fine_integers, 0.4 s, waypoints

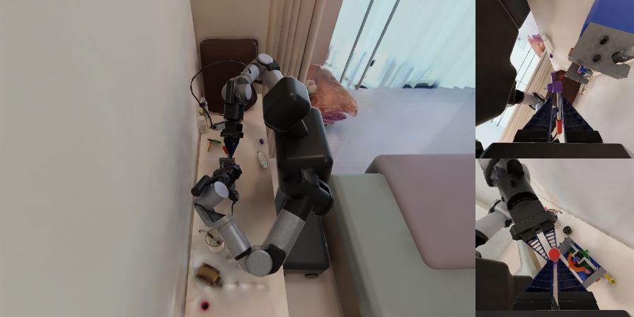R 276 -20 248, 13 81 -57, 71 -48 -52, 8. L 261 5 223, -27 -83 -49, 90 -3 -43, 20. Camera 231 654 1118, 1 -61 -79, -100 -1 0
27557,-2050,24849,-20891,-7929,-5852,815,26144,488,22317,15324,18987,-13251,1971

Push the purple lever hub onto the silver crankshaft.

25602,-5091,24336,-22331,-1749,-2264,0,26837,4012,22362,18193,12723,-11297,4103
